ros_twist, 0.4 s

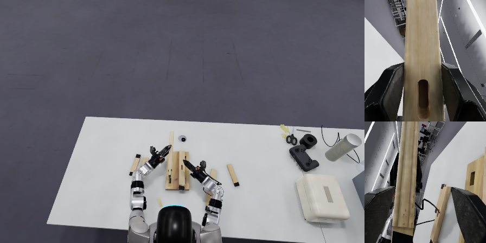R 375 -45 150, 70 71 -2, 22 -24 -95, 58. L 447 44 179, 69 -70 14, -21 -1 98, 34. Camera -97 -5 1207, 57 -1 -82, 2 -100 3

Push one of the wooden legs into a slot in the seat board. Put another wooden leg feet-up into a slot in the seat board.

right_twist: {linear: {x: 0.008, y: 0.016, z: 0.019}, angular: {x: 0.23, y: -0.04, z: 0.02}}
right_gripper: {position: 0.058}
left_twist: {linear: {x: 0.006, y: -0.039, z: 0.001}, angular: {x: 0.00, y: -0.01, z: 0.01}}
left_gripper: {position: 0.000}
